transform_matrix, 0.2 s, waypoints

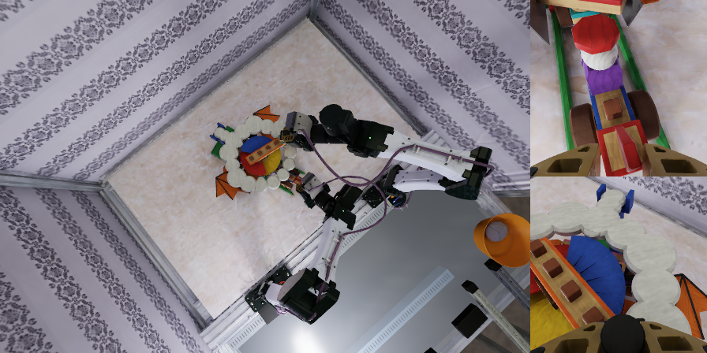R 381 -80 248, 65 55 -52, 65 -76 0, 17. L 229 -42 95, 81 6 -59, 8 -100 0, 23. Camera 259 98 950, 9 -6 -99, -65 -76 -1
right matrix: 0.396 0.648 0.651 0.381 0.340 -0.762 0.551 -0.080 0.853 0.003 -0.522 0.248; gripper: 0.017
left matrix: 0.584 0.075 0.808 0.229 0.040 -0.997 0.064 -0.042 0.811 -0.005 -0.585 0.095; gripper: 0.023

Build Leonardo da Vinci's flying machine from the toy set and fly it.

right matrix: 0.401 0.616 0.679 0.429 0.311 -0.788 0.531 -0.073 0.862 -0.002 -0.507 0.252; gripper: 0.000
left matrix: 0.581 0.074 0.811 0.229 0.047 -0.997 0.057 -0.043 0.813 0.005 -0.583 0.100; gripper: 0.022
